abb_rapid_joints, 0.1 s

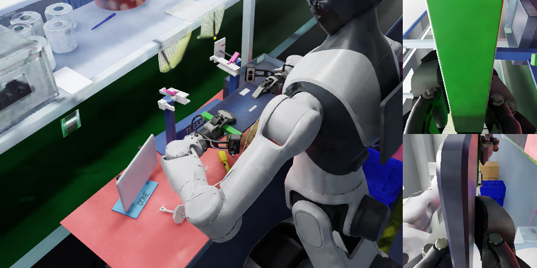R joints -72 -34 52 -118 48 -4 44, 282 -19 289, 5 100 0, 0 0 -100, 9. L joints 80 -27 -59 -107 123 20 61, 281 120 283, 0 -100 4, -1 -4 -100, 17. Camera -311 890 1140, 49 -52 -69, -73 -69 0
T_ROB_R: MoveAbsJ [-71.9,-33.6,51.5,-117.6,47.6,-3.5,43.7], vmax, fine, tool0;
T_ROB_R: g_MoveTo 8.8;
T_ROB_L: MoveAbsJ [79.8,-27.0,-58.9,-106.6,122.7,19.9,61.1], vmax, fine, tool0;
T_ROB_L: g_MoveTo 17.0;

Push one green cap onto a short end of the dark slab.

T_ROB_R: g_MoveTo 0.0;
T_ROB_L: MoveAbsJ [78.6,-28.4,-58.5,-105.6,123.3,19.7,61.7], vmax, fine, tool0;
T_ROB_L: g_MoveTo 16.1;
